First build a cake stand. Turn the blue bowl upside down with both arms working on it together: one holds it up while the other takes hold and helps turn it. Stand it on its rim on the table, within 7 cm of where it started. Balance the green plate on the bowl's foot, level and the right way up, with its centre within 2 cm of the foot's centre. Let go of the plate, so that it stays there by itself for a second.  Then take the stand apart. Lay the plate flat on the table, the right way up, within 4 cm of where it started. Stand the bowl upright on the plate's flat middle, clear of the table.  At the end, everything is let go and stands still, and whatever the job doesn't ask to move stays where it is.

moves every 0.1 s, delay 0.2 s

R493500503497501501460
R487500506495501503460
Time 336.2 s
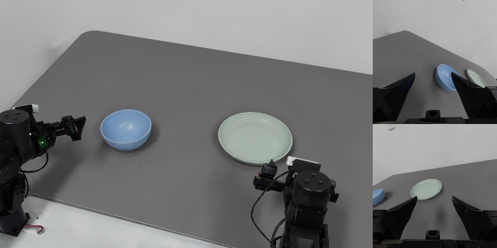C542 R557670405507523597597519488085 L431670444544526586585457469084

R478494510491503505460
R471486515490505507476
R463486520487507509488
R459488523485509511500
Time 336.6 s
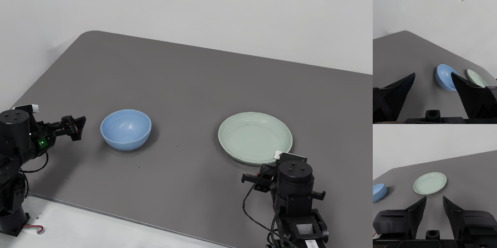C542 R548673408504536593597521487035 L431670444544526586585457469084

R454489524483509512500
R453492522481509512500
R452496520480508512500
R452497519479507512500
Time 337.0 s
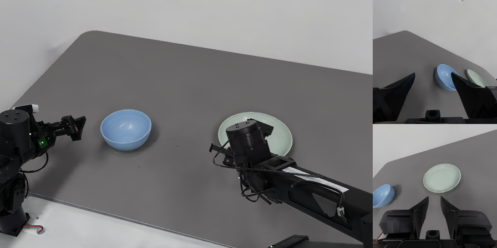C542 R531670417504557582593528476028 L431670444544526586585457469084

R450498519479506512500
R449499518478506511500
R449501517478506511500
R450501516477505511500
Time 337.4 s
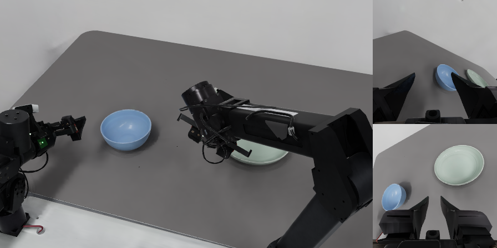C542 R512669427500577564586533461028 L431670444544526586585457469084

R449503516477505510500
R449505516477505510500
R453509514478504509500
R458511513479504508500
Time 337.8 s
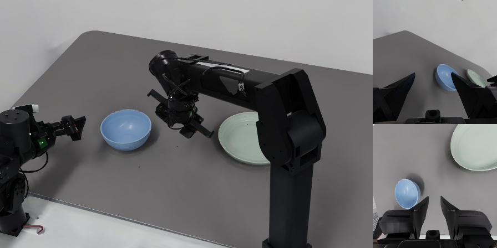C542 R492669437490590541578533447028 L431670444544526586585457469084

R471516509485503505500
R482521504490502502500
R492513501495502500500
R497505501
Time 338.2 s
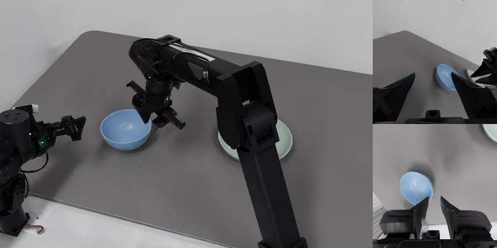C542 R477675443481596522572529437028 L431670444544526586585457469084

hold
hold
hold
hold
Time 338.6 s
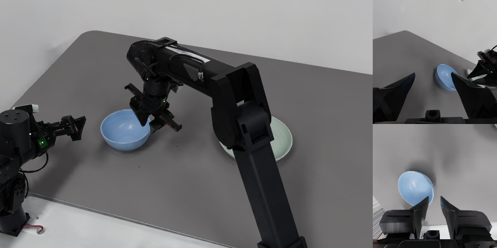C542 R476677444481596520571528436028 L431670444544526586585457469084

hold
hold
hold
hold
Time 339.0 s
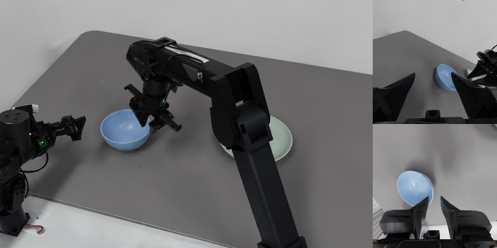C542 R476677444481596519571527435028 L431670444544526586585457469084

R496511501500499500500
R491522503
R489529504
R489531504500499500500
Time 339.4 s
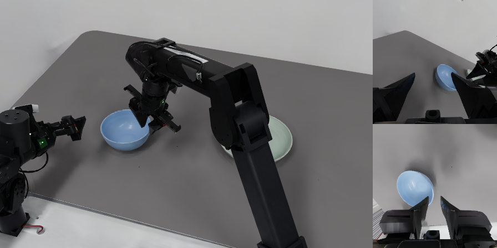C542 R475679444481596519571527435028 L431670444544526586585457469084

R492523504
R495518503
R498509502500500500472
R500505501500500500472
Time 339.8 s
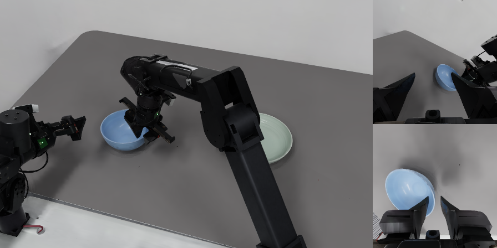C542 R471689445481596519572527436028 L431670444544526586585457469084

R501502500500500500486
hold
hold
hold
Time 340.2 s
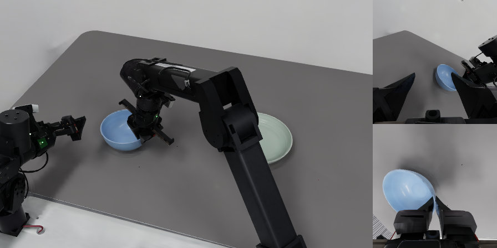C542 R471690446481596519572527436004 L431670444544526586585457469084

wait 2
L503495500498503498500
L506491500496505496500
R501492500 L512481499494509492500
R501482499 L514475499494511490500
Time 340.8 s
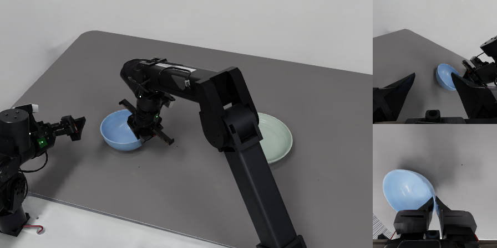C542 R471690446481596519572527436004 L431671444545529584584455470084

R504467498502499504497 L517472499492514488500
R505455499506498509497 L519471498491515487500
R508452498510496516497 L521470498490516486500
R509458497512495520497 L522471497490516486500
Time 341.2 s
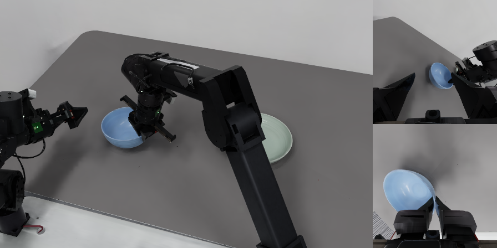C542 R473684444480596519572528436004 L435663444559531574574442466084

R510466497513494521497 L522473496489516486500
R508467498514494522497 L522473496489516487500
R507469498514494523497 L522474496489516487500
R507470498515494524497 L523475495489515487500
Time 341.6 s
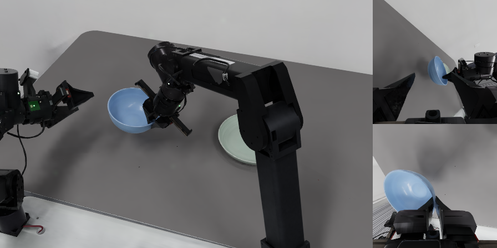C542 R479671441459586530566550444004 L442653443577529556555425463084

R507469498516493524497 L524476494489515487500
R507468497516493523497 L525474495489515486500
R507466497516493523497 L526474495490515486500
R508466496516493523497 L526475495490515486500
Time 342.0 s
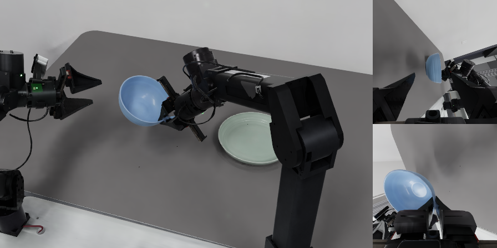C542 R485664438437568539552573456004 L450645442590523536535412468084

R509466495517493524497 L527475494490515487500
R509465494517493524497 L528476494489515487500
R510464494517493523497 L530476494490515486500
R511463493517492523497 L531477494490515486500
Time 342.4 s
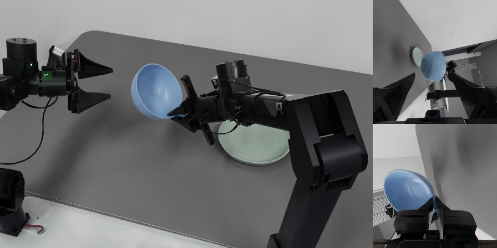C542 R491656435421542544532590471004 L459637441598511516514403478084

R511464492517492522497 L531479493490515487500
R511465491517493521497 L531481492490514487500
R509469491515494518497 L529484492491512489500
R508472492513494515497 L526485492493510490500
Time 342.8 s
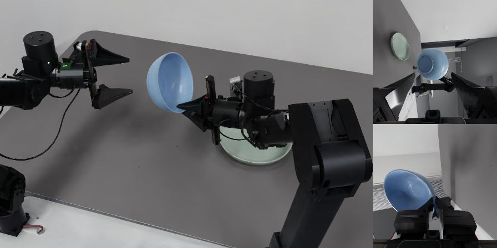C542 R497648433411512544507599487004 L471631439600496497495400493084

R505477492510495511497 L520488495494507492500
R504481493509496508497 L516490497496505493500
R502487494506497504497 L510493500498503496500
R500491496505498502497 L504495501
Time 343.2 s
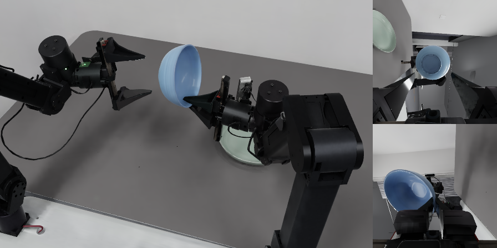C542 R501642431409492541490600498004 L480628436598484485485401505084

R499494497503498500497 L502497501
R499494497503498500497 L501499501
R499495497503498500497 L501499501
R499494497504499500497 L501499501
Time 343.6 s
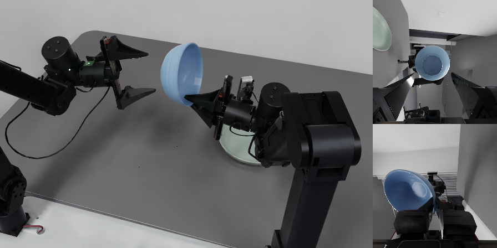C542 R501641430409489540488599500004 L482627436597482483482402506084

R499494497504499500497 L501499501
R499494498503499500497 L501499501
R499493498504499500497 L501499501
R499494498504499500497 L501499501
R499494498504499500497 L501499501
R499493498504499500497
R499494498503499500497
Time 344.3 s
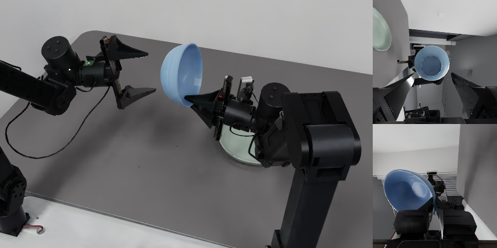C542 R501641430409489540488599500004 L482627436597481483482402506084

R499494498503499500497
R499494498503499500497 L503503501500501499500
R499494498503499500497 L505505502500502498500
R499494498504499500497 L511503500
R499495498503499500497 L516499498500502498500
R499495498 L517498498
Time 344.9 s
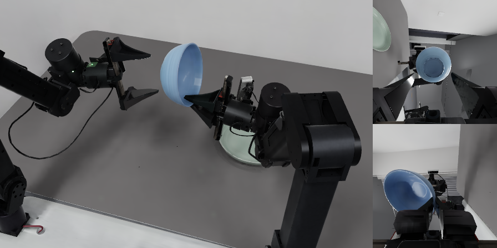C542 R501641430409489540488599500004 L483628437596480482481402507084

R499496499 L515499499
R499497499 L511499499
R499497499 L509500500
R499497499 L505501500500499500465
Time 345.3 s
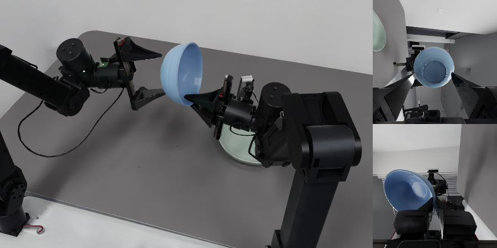C542 R501640430409488540488599501004 L489627435596479480480402507084

R499497499 L502501501500500500465
R499497498 L501502499500501501478
R497497497 L501503496500502501488
R497497497 L501503496500502501488
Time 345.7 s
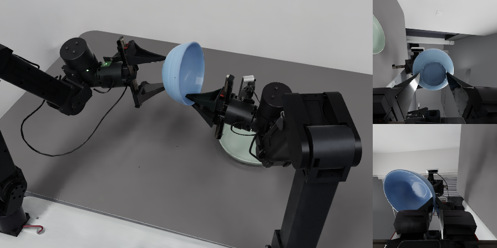C542 R502640430409488541488599501004 L491627437596478483479402506062

R497497497 L501503496500502501488
R497497497 L501503496
R497497497 L501503496
R497497497 L501503496
R497497497 L501503496
R497497497 L501503496
R497497497 L501502496
R497498497 L501503496
R497498497 L501503497
R497498498 L501503497
R497498498 L501503497
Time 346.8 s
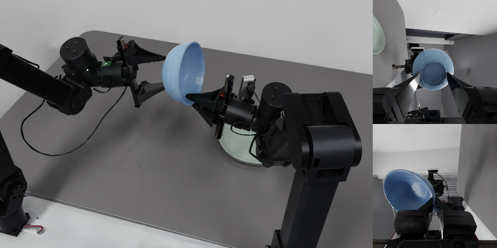C542 R502640430409488541488599502004 L491627436596478482479402506062

R497498498 L501503497
R497498497 L501503497
R497498497 L501503497
R497498498 L501503497
R497498498 L501503497
R497498497501498500525 L501503497
R497498498501498500525 L501503497
R501499501500501500517
R506503506498504500500 L498497505
R514504503498504500500 L491498507501497501490
R522505501498504500500 L483500509501498502490
